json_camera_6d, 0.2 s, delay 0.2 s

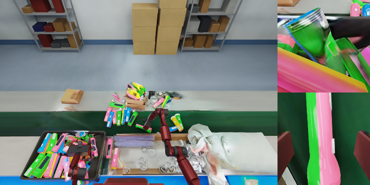R 65 317 1372, -29 56 78, 42 -65 63, 58. L -457 396 1177, -7 -40 91, 100 -3 6, 92. Camera 1267, 0 -69 -72
{"right": {"position": [0.065, 0.317, 1.372], "rotation": [-0.860, -0.508, 0.050, 0.422, -0.652, 0.630], "gripper": 0.058}, "left": {"position": [-0.457, 0.396, 1.177], "rotation": [-0.006, -0.915, -0.403, 0.998, -0.032, 0.058], "gripper": 0.092}}

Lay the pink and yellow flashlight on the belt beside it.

{"right": {"position": [0.066, 0.320, 1.373], "rotation": [-0.860, -0.508, 0.052, 0.423, -0.650, 0.631], "gripper": 0.058}, "left": {"position": [-0.388, 0.330, 1.137], "rotation": [-0.149, -0.928, -0.341, 0.982, -0.178, 0.057], "gripper": 0.092}}
